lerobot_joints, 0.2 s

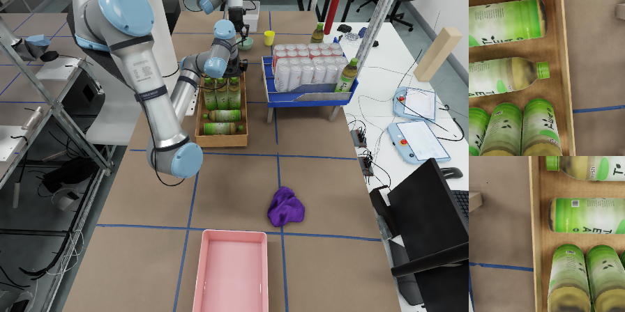R joints 39 -67 128 -87 121 160, 367 -138 296, 7 40 -91, -99 -5 -10, 57. L joints -38 -118 -126 -92 -121 -160, 368 121 297, 5 -39 -92, 100 -6 8, 58. Camera 436 -1129 1015, -5 58 -81, 100 5 -3
{"right_j1.pos": 38.6, "right_j2.pos": -67.4, "right_j3.pos": 128.3, "right_j4.pos": -87.2, "right_j5.pos": 121.3, "right_j6.pos": 159.9, "right_grip.pos": 65, "left_j1.pos": -38.2, "left_j2.pos": -117.9, "left_j3.pos": -125.6, "left_j4.pos": -91.9, "left_j5.pos": -121.3, "left_j6.pos": -159.6, "left_grip.pos": 66}

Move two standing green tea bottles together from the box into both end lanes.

{"right_j1.pos": 33.1, "right_j2.pos": -59.8, "right_j3.pos": 124.0, "right_j4.pos": -86.5, "right_j5.pos": 117.1, "right_j6.pos": 173.8, "right_grip.pos": 65, "left_j1.pos": -32.2, "left_j2.pos": -125.3, "left_j3.pos": -120.9, "left_j4.pos": -94.1, "left_j5.pos": -115.9, "left_j6.pos": -174.1, "left_grip.pos": 66}
